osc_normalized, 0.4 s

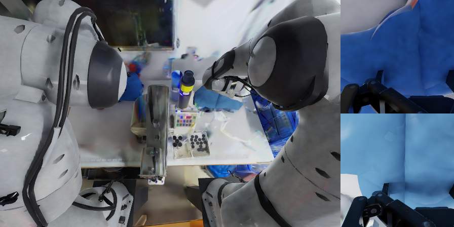R 579 -328 42, 18 -8 -98, 43 90 0, 88. L 600 324 49, 20 -7 -98, 32 95 0, 88. Camera 70 1 718, 46 -3 -89, -3 -100 2

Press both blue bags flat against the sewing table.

[-0.014, -0.005, 0.235, 0.000, 0.000, 0.000, -1.00, -0.013, 0.003, 0.232, 0.000, 0.000, 0.000, -1.00]
